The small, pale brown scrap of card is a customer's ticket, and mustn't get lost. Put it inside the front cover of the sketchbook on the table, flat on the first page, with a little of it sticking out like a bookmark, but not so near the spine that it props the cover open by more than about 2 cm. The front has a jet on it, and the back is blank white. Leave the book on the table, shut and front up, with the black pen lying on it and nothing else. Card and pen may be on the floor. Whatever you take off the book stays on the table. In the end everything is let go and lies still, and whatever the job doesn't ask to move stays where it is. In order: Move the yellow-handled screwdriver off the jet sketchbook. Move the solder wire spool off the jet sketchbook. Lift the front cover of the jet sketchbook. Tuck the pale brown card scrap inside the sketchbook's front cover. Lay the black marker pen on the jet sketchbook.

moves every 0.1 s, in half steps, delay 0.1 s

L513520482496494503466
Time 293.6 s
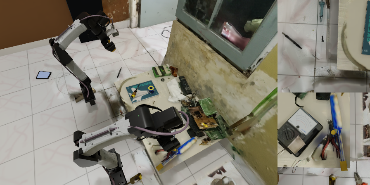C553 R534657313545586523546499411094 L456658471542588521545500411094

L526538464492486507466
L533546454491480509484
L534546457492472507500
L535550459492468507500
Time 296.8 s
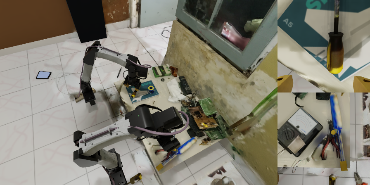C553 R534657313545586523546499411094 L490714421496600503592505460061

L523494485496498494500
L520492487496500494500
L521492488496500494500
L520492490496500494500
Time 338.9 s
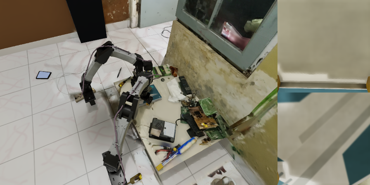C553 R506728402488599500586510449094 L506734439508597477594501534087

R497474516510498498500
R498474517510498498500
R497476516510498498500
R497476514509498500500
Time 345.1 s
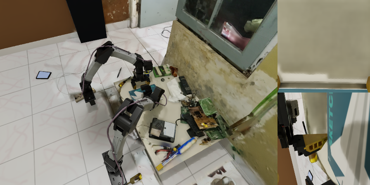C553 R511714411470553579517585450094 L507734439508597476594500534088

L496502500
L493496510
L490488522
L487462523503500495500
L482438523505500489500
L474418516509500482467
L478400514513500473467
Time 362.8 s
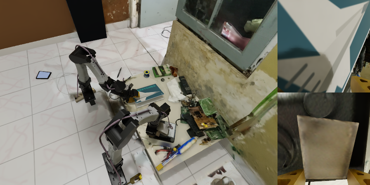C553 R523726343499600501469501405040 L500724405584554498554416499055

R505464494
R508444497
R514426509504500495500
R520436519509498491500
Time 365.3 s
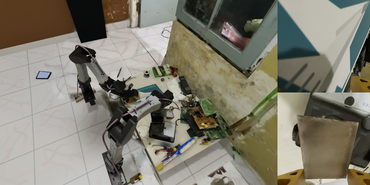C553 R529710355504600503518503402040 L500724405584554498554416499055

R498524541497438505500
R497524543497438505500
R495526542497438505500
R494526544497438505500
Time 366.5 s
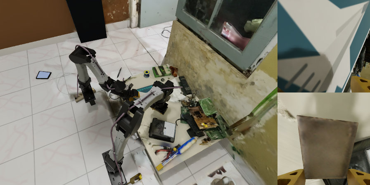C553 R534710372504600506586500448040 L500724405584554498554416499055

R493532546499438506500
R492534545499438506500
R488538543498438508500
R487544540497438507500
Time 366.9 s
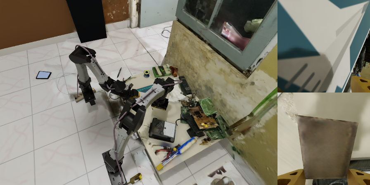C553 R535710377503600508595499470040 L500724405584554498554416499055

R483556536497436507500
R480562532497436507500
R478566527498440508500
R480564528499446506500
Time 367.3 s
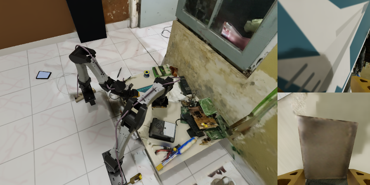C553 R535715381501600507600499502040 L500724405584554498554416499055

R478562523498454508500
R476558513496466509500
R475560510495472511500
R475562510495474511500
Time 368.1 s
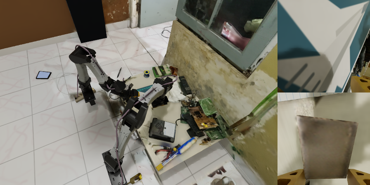C553 R536718385502599510596495527040 L500724405584554498554416499055

R471560504492484512500
R472554502494488513500
R473552500494492513500
R473552500494492513500
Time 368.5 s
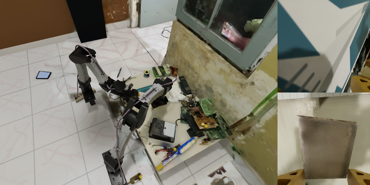C553 R535720385501600510594496533040 L500724405584554498554416499055

R473552500494494513500
R476544499493494510500
R485528499497498507500
R493510501
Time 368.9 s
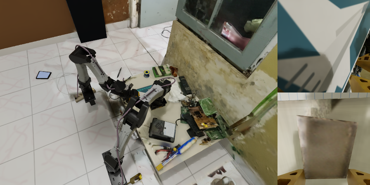C553 R532726385496600506594502535040 L500724405584554498554416499055

hold
hold
hold
hold
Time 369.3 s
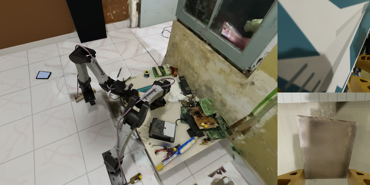C553 R531726386495600507593502535040 L500724405584554498554416499055

R503496499
R503496499
R503496499
R503496499
R503496499
hold
R501506507
R498514513500498500500
R495516524
R490518535
R487514545
R486504547
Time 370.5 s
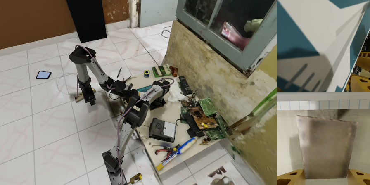C553 R530730389495600506593503537040 L500724405584554498554416499055

R490500539 L496502498
R494502530 L493504497
R497502521 L487504496
R499502515 L481506493
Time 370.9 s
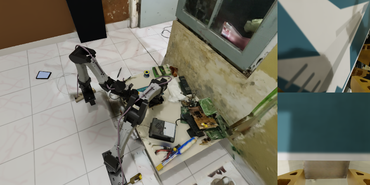C553 R529730393495600507593502537040 L500724405585553499553415499055

R497500516499502497500 L477506493
R496500518497502496500 L471506490
R494502522495502497500 L465504490
R496504522494502495500 L466500488
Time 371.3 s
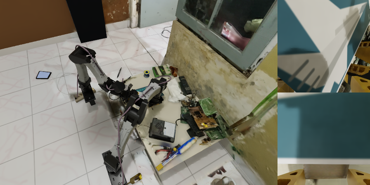C553 R528731395495600506593503537040 L498725405584554500554416498055

R500504522495502493500 L462490486
R500504518493502492500 L458484486
R504502515495502493500 L455474487
R505502513495502493500 L458470491
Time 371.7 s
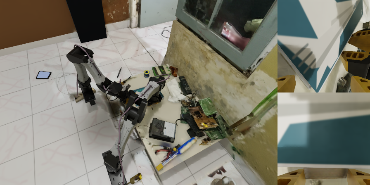C553 R527731397495600504593503537040 L494724403584554499554416498055

R505500509496502494500 L464470491
R505500507496502494500 L472472493
R505500507498502495500 L477480498
R505500507 L481482498
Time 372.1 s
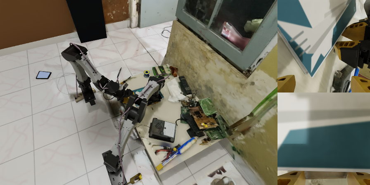C553 R527732398496600502593503537040 L491719401584554500554416498055

R505500504 L484480497
R503500504 L486478493
L488474492495500497500
L491472491495500497500
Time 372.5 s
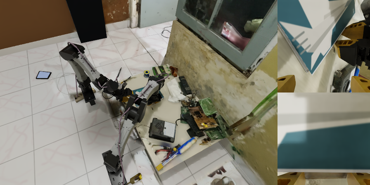C553 R527732399498600502593502536040 L489717402584555501555416498055

L494476490494500495500
L499476488494500495500
L499480488494500495500
L501480489494500495500
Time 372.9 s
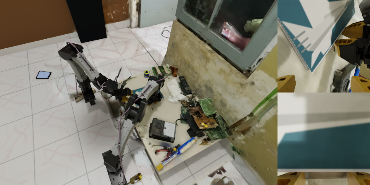C553 R527732399498600502593501536040 L488716402583555501555417498055

L501480489494502495500
L502482487494502495500
L501484489495502496500
L500490491
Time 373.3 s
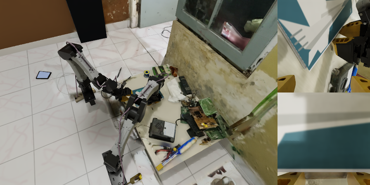C553 R527732399498600502593501536040 L488715402584554500554416499055

L500494496
hold
hold
hold
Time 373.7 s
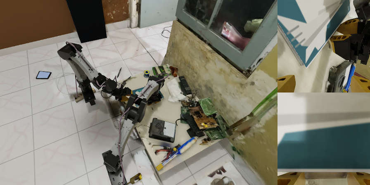C553 R527732399498600502593501536040 L488714401585553499553415499055

R500500500500500500525 L491490527500502509495
R500500500500500500525 L483480554501502516495
R500500500500500500513 L480466568500506518500
L491470542499510511500
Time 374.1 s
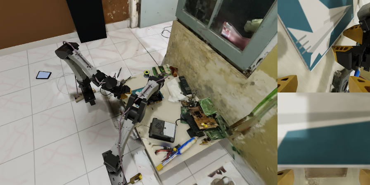C553 R527732399498600502593501536063 L485712409580560502560420501051

L490478539500514513500
L483486549501514521500
L477480565503514521500
L489478537501516512500
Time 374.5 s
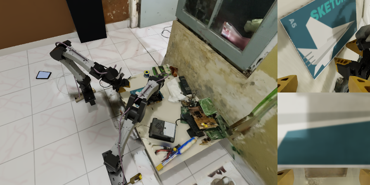C553 R527732399498600502593501536063 L482709418574567502567426501051

R503498493 L491486536501518512500
R507494486 L485500548500518518500
R509494478 L478504567500516522500
R508494475 L489498541501518512500
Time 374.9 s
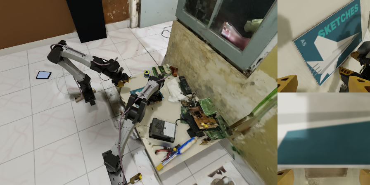C553 R527732398497600501593502536063 L479707429567574502575433500051

R510472476 L491500536501520512500
R514452471 L485508548501520516500
R519440465 L482514569501516521500
R520440472506498496500 L490514544499518515500
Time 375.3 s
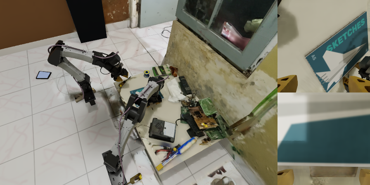C553 R527732395496600499593504536063 L476707441559581501581441498051

R518430468506500496500 L490516544499520515500
R514426462 L485516553500520518500
R515420456504502497500 L483518572501518521500
R515430465506502496500 L491514547500518513500
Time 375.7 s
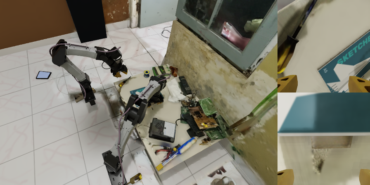C553 R528725391496600499594504535063 L473708452550587500586450496051

R511434454504510495500 L490514548500518513500
R503436439504518497500 L485518555498516517500
R502432428502524496500 L481520575499514520500
R507438445504522495500 L488518552500514513500
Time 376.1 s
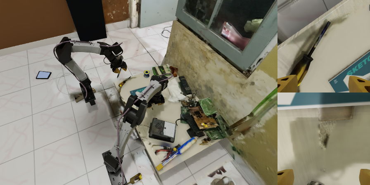C553 R528719384496600498595504529063 L470709462542591499591458494051

R507440444504526495500 L490518553500516513500
R501444434502528496500 L484518561498516517500
R500442422502532496500 L479522579499514520500
R503446439503526495500 L485520557499512515500
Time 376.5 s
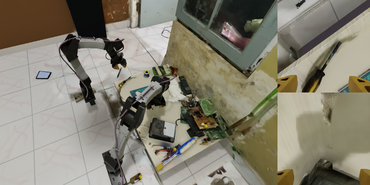C553 R528713376497600499598504518063 L468710473534594497594466491051

R501444438503528495500 L485522557501512516500
R497446432501530498500 L479522566499512520500
R495444420501534498500 L473528583500510522500
R499452437502526496500 L478526563502510519500
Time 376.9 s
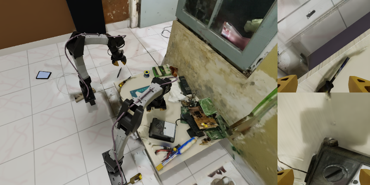C553 R528706368497600499600503504063 L466711483526596496596474488051

R497450437502528496500 L477532560502510519500
R495452429502530496500 L475538566499510520500
R494448417501534498500 L470548579498508521500
R497454437502526496500 L468560580498508521500
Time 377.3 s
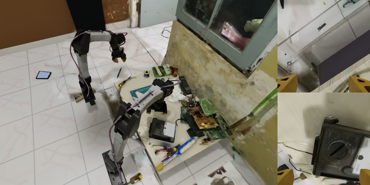C553 R528700359497600499600503491063 L464714495519598498597481485051

R498470463503516495500 L469566574499508520500
R494486479502508496500 L469570569498508519500
R494492481 L472554544497508514500
R494490481 L474556545498508513500
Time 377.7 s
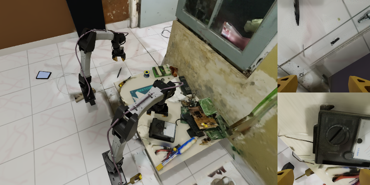C553 R528697356498600499599502485063 L460722506510599498598490484051

R495490482 L476562553498508513500
R498488486 L475576566497506514500
R500492491 L475566548496504513500
R501498494 L475568543497506512500
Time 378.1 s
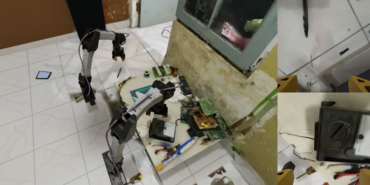C553 R527696354499600500599501484063 L458729514505600498598495482051

L478570549497506510500
L476580555497506510500
L472596544497504512500
L476598531496504509500
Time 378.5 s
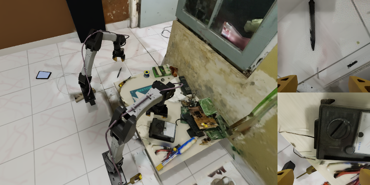C553 R527696354498600499599501484063 L457738522502600499598498481051

L481592522497504507500
L481570511495504506500
L481562506495502506500
L484558506496502505500
